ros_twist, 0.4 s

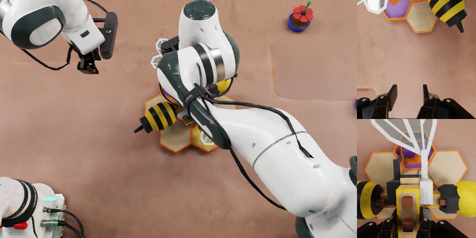R 335 -13 203, -2 1 -100, 51 -86 -2, 32. L 377 278 289, 0 0 -100, -100 8 0, 45. Camera -89 19 1042, 36 1 -93, 0 -100 -2

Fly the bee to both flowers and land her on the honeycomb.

right_twist: {linear: {x: 0.003, y: 0.001, z: -0.022}, angular: {x: 0.00, y: 0.00, z: 0.00}}
right_gripper: {position: 0.000}
left_twist: {linear: {x: 0.000, y: 0.000, z: 0.000}, angular: {x: 0.00, y: 0.00, z: 0.00}}
left_gripper: {position: 0.045}
